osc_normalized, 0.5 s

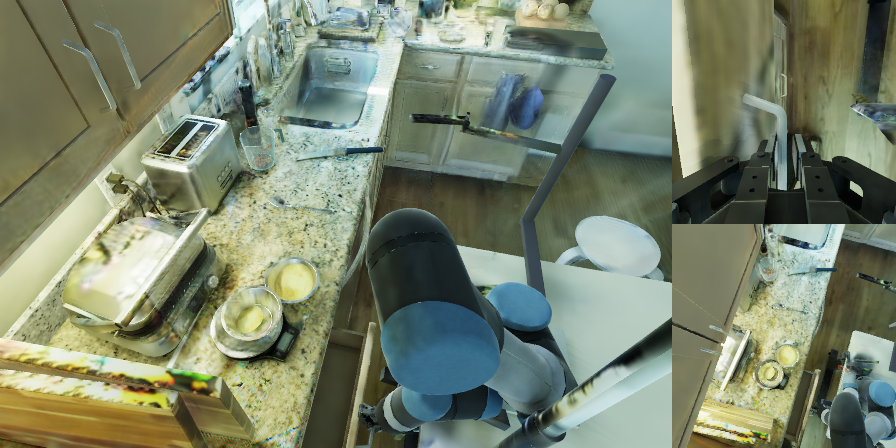R 231 202 -104, 26 0 -97, -97 0 -26, 14. Camera 267 448 873, 15 -64 -75, -97 -23 0

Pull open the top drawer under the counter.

[-0.007, -0.108, 0.236, 0.000, 0.228, -0.027, 0.67]
